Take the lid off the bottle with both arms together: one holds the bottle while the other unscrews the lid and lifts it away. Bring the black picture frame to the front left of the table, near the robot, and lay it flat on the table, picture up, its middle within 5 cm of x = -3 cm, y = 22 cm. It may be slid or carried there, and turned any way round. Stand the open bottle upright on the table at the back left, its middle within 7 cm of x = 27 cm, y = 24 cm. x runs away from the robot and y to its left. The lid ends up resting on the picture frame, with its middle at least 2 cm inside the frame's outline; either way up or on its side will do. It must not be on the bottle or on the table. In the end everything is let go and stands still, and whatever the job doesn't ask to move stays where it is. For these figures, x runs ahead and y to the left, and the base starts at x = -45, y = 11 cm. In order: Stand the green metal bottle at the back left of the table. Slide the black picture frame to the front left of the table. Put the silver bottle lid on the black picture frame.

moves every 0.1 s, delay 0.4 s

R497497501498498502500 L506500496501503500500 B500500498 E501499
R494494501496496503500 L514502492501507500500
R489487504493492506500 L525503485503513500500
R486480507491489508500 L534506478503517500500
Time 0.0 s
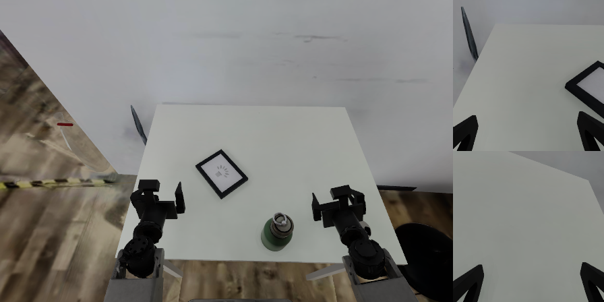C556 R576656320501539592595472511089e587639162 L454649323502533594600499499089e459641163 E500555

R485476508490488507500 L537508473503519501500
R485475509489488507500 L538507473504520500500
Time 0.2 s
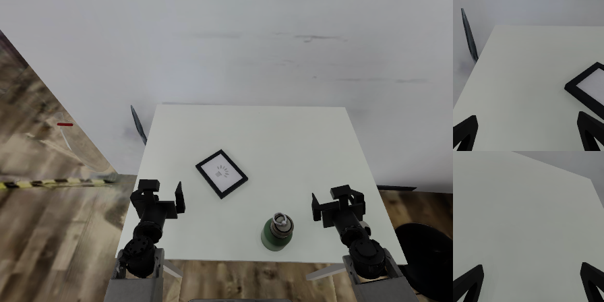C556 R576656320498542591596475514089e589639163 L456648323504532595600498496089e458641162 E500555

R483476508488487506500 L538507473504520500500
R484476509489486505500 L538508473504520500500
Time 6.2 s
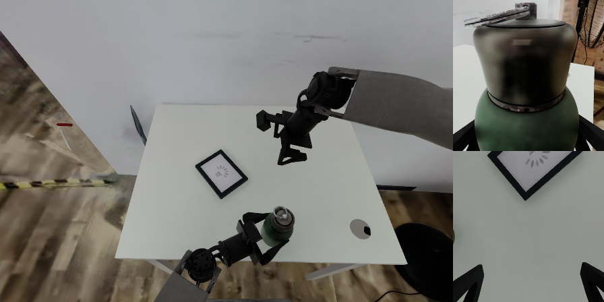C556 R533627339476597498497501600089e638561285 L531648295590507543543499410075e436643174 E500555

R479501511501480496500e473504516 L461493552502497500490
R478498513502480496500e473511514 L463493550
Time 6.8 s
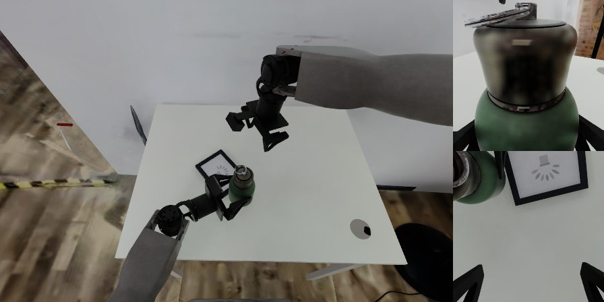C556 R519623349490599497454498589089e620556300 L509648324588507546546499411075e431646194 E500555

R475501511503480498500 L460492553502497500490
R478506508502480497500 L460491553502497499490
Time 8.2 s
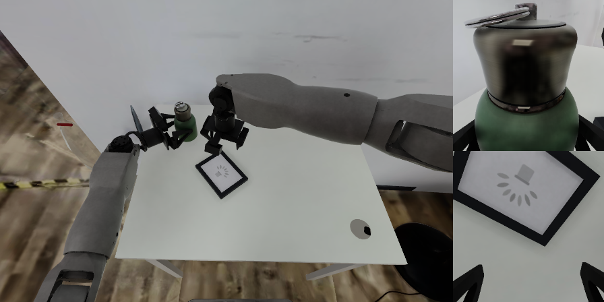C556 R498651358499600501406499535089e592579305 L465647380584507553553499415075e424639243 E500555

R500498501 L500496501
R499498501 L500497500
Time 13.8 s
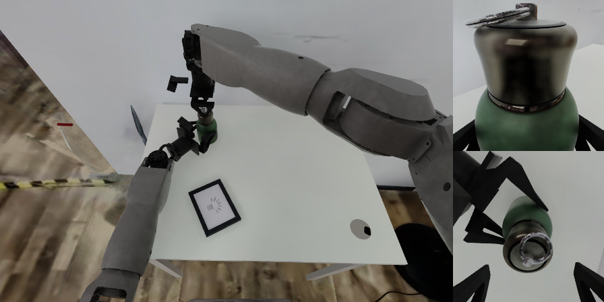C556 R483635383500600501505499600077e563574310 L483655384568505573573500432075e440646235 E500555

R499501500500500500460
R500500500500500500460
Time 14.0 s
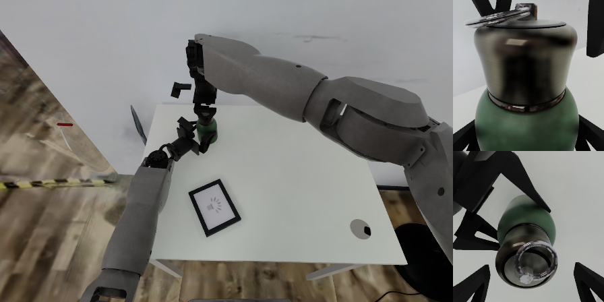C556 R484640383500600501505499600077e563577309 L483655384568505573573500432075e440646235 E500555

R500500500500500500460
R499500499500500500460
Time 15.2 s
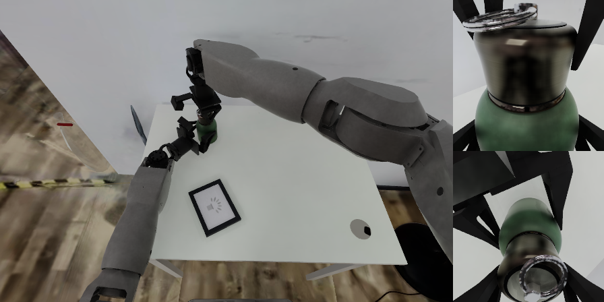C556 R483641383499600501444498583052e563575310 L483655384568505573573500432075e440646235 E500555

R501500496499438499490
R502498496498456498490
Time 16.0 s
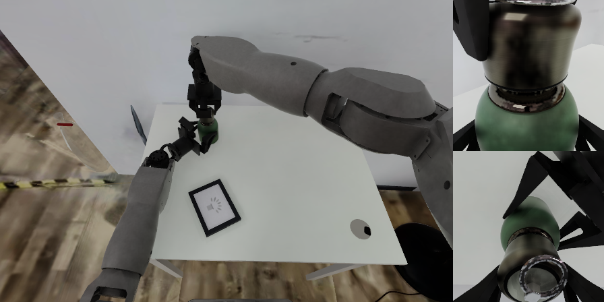C556 R482637384499600501400499498052e563571311 L484655384568505573573500431075e440646236 E500555

R500480503
R501489502
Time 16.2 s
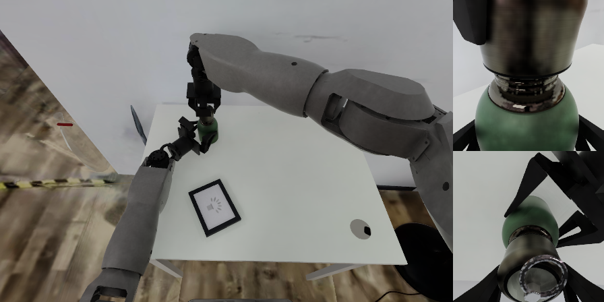C556 R482636382500600500400500497052e563572311 L484655384568505573573500431075e440646236 E500555

R501497500
hold
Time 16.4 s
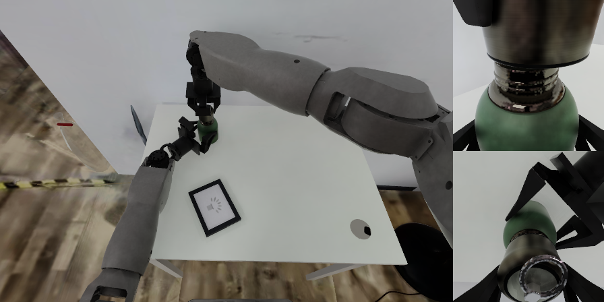C556 R482632382499600499400499496052e564570311 L484655384568505573573500431075e440646236 E500555

hold
hold
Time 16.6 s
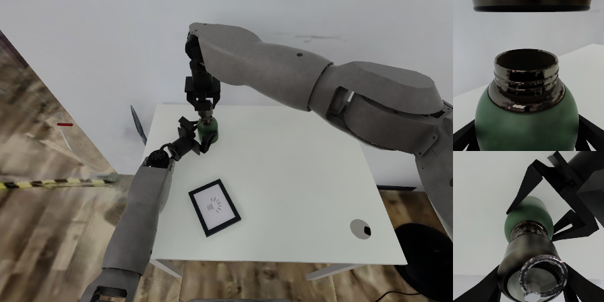C556 R482629382499600500400499496052e564569311 L484655384568505573573500431075e440646236 E500555

R506499492500502500490 L500500500500500500516
R511499484 L500500500500500500516
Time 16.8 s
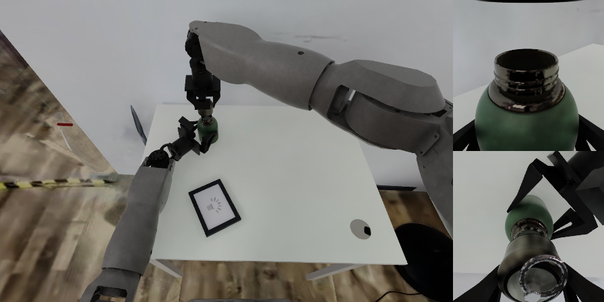C556 R482629382499600500400499497052e564569311 L484655384568505573573500431075e440646236 E500555

R522499470500504500490 L500500500500500500515
R531500461500507500490 L500498500
R531505453500508500490e557500494 L497498497
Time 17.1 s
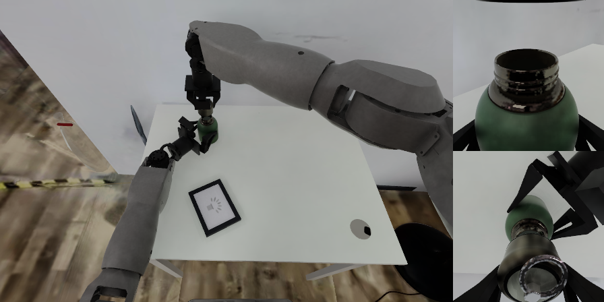C556 R482629381499600501400499498052e566569311 L484655384568505573573500431076e440646236 E500555

R528508451500508500490e551501492 L494498494
R514516448499507500490 L489499487
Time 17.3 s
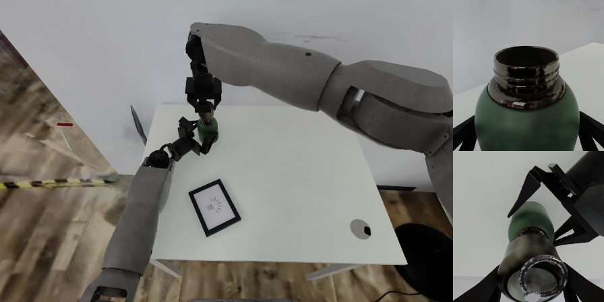C556 R485628376500600501400500500052e573569311 L484656384568506573573500431089e440646236 E500555

R502519448500508501490 L485499482
R494525444500508500490 L480500479
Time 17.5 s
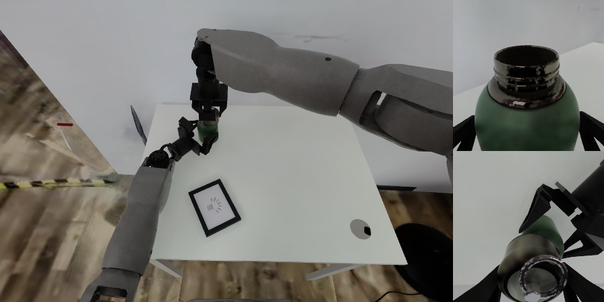C556 R490629367499600501400499506052e583569310 L484656384568506573573500432089e440646235 E500555

R493529441499507500490 L479499478
R493530443499507500490 L477495475
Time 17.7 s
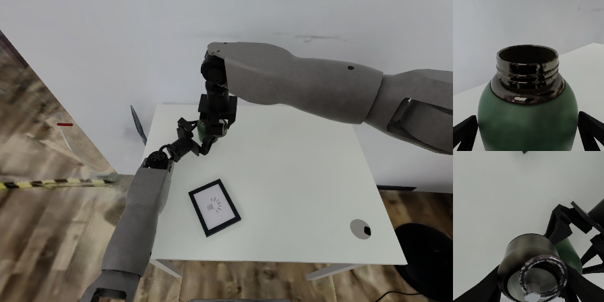C556 R495631358500600501401499513052e591570308 L483655382568505573573500432089e439646233 E500555

R492527444499508500490 L476492472
R495529450500507500490 L480492476
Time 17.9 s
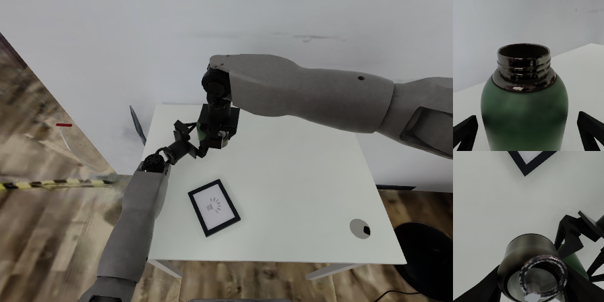C556 R494635347499600501402499519052e594573307 L479655378568505573573500432089e437647230 E500555

R496531455500506500490e502531487 L485495482
R497532464500504500490e501533485 L494497491
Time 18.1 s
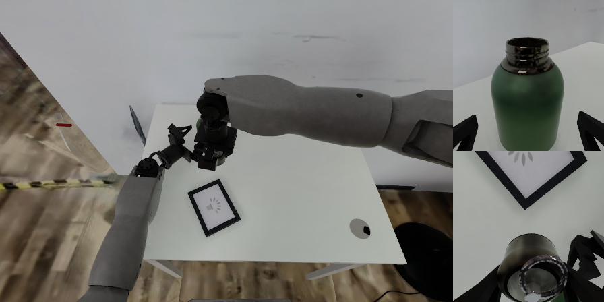C556 R491641336499600501403499524052e595577305 L474654374568505573573500432089e434647225 E500555

R498535468498503500490 L500497496
R499529479 L501498499
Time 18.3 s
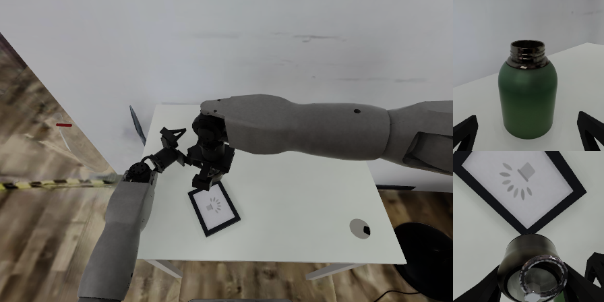C556 R490646326500600501405499530052e596582303 L469653369567505574574500432089e431647221 E500555

R499522489 L501498499
R498512497e499515492 L502498499
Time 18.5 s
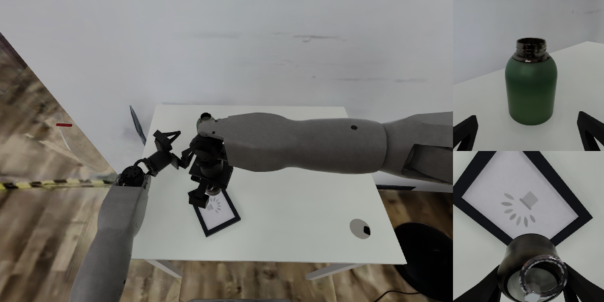C556 R489652319500600502406499533052e596587301 L467652367567506574574500433089e430646219 E500555

R498507500e500515492 L501498499
R499505499500501501524
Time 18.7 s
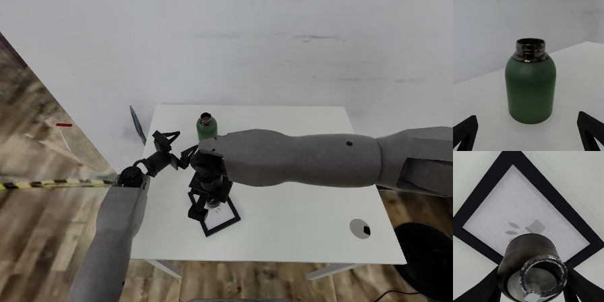C556 R490659313500600499406501534052e596592299 L467652367567506574574500433089e429646218 E500555

R500505498500500500524
R500502500500500500522
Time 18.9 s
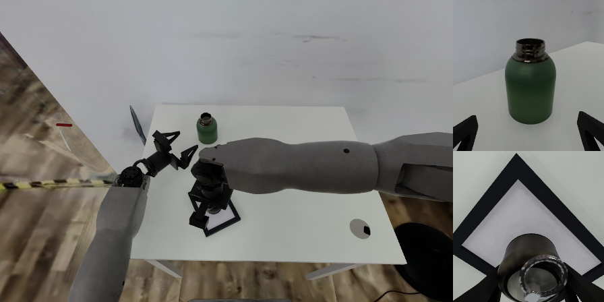C556 R489661313500600501406500534052e596594297 L467652367567506574574500432089e429646218 E500555

hold
hold
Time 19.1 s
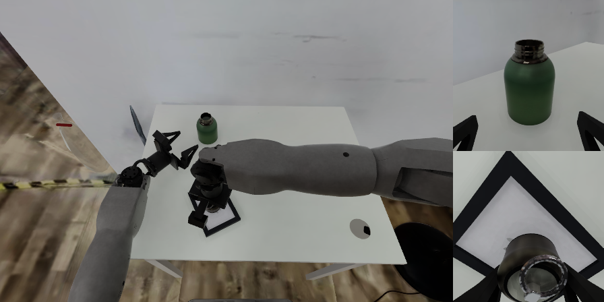C556 R489662313499600500406499535053e596596296 L467652367568506573574500432089e429646218 E500555

hold
hold
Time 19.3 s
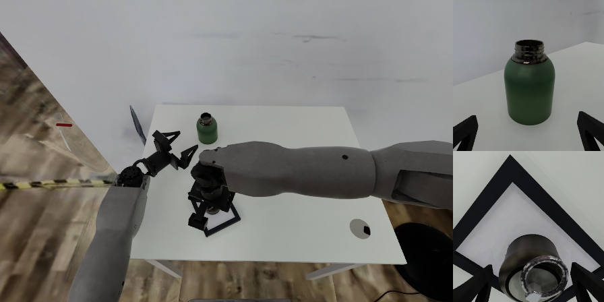C556 R489662312499600500406499535075e596597296 L467652367568506573574500432089e429646218 E500555

R500496500
R500493500
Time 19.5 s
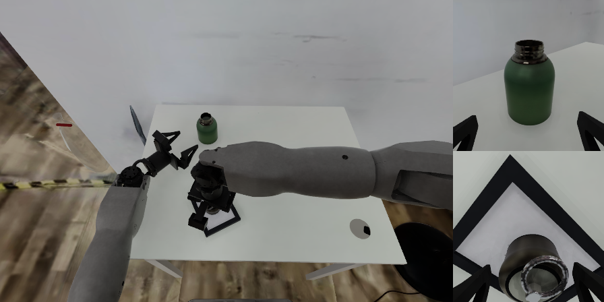C556 R489662312499600500406499535075e596597296 L467652367568506573573500432089e429646218 E500555

R500482500
R500472501
R499462502
R499459503
R500467502
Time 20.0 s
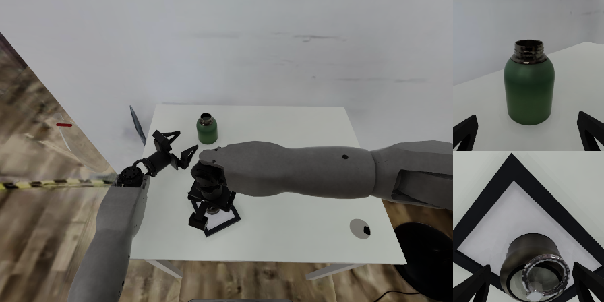C556 R489661312500600500406500535075e596596296 L467652367568506573573500432089e429646218 E500555

R500476501
R501489499e501484507
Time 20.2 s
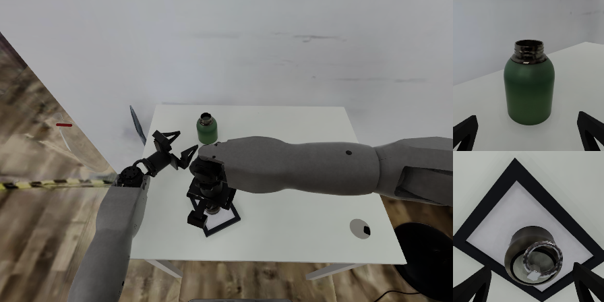C556 R489654312500600500406500535075e596593298 L467652367568506573573500432089e429646218 E500555

R501497498e501488505
R501498501
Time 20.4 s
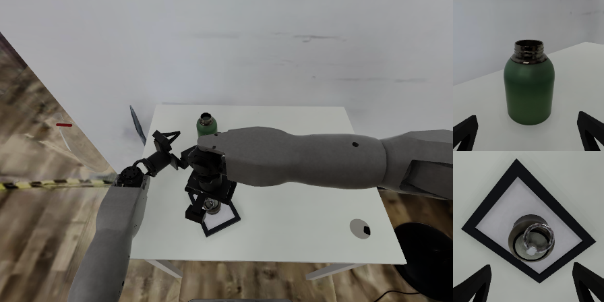C556 R488646313499600500406499535075e597591299 L467652367568506573573500432089e429646218 E500555

R500496502
hold
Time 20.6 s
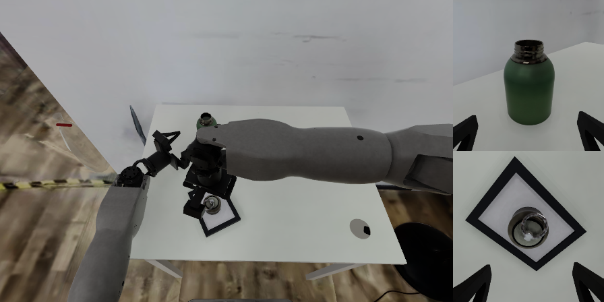C556 R488644313499600500406499535075e597588300 L467652367568506573573500432089e429646218 E500555

hold
hold
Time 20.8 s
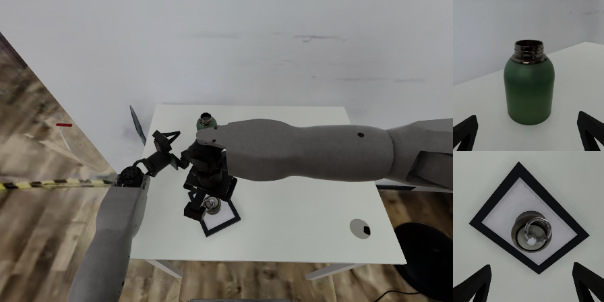C556 R489644313499600500406499535075e597587301 L467652367568506573573500432089e429646218 E500555

hold
hold
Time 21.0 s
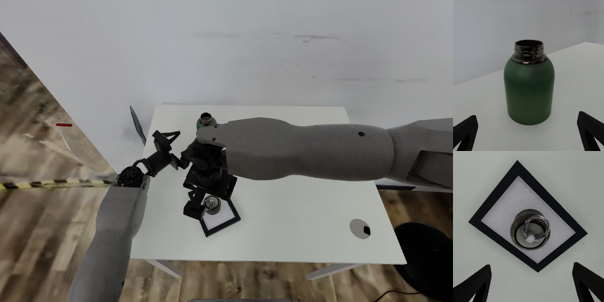C556 R489643313499600500406499535075e597587301 L467652367568506573573500432089e429646218 E500555

hold
hold
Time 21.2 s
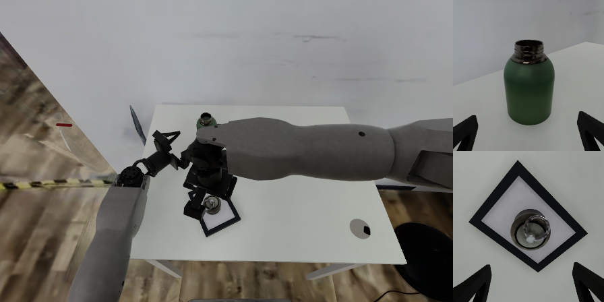C556 R489643313499600500406499535075e597587301 L467652367568506573573500432089e429646218 E500555

hold
hold
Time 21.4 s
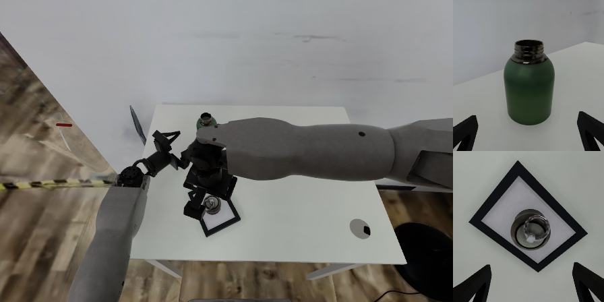C556 R489643313499600500406499535075e597587301 L467652367568506573573500432089e429646218 E500555

hold
hold
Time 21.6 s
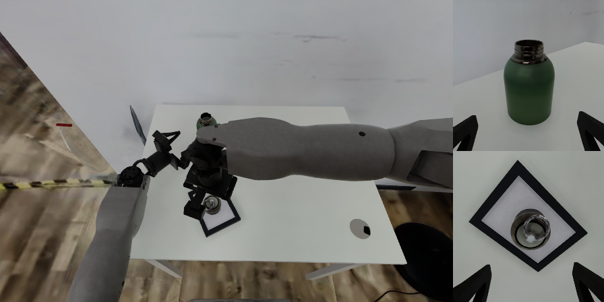C556 R489643313499600500406499535075e597586301 L467652367568506573573500432089e429646218 E500555

hold
hold
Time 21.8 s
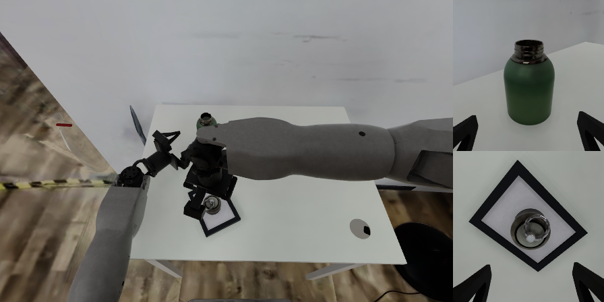C556 R489643313499600500406499535075e597586301 L467652367568506573573500432089e429646218 E500555

hold
hold
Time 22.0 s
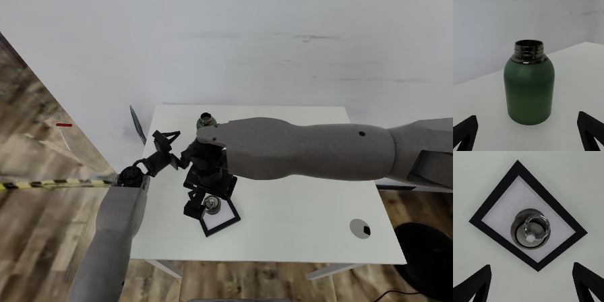C556 R489643313499600500406499535075e597586301 L467652367568506573573500432089e429646218 E500555

done
